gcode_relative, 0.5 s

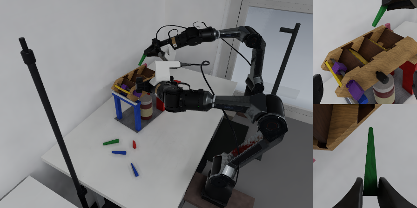R 479 -27 309, 85 29 -43, 13 67 73, 14. L 336 191 323, 73 -61 -31, -67 -73 -15, 88. Camera -27 787 775, 38 -68 -63, -87 -49 0

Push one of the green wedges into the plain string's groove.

T1 G91 G1 X0.4 Y-0.1 Z-0.3 A0.0 B0.0 C0.0 S0.0
